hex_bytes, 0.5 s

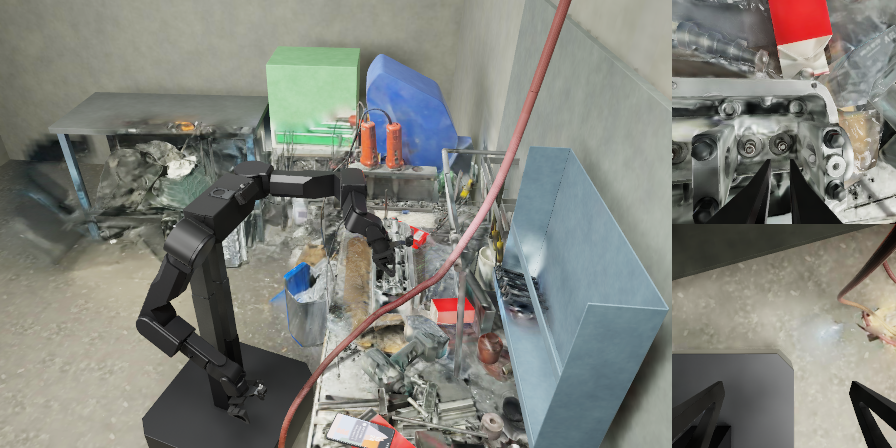R -286 1541 1100, 41 90 -16, -36 0 -93, 99. L 180 1047 1254, 38 90 -21, -9 -19 -98, 14. Base. Camera 1214, 0 56 83, 100 0 0

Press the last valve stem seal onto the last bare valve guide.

80080080080080080001C9466FA3798D086B895DCC800800800
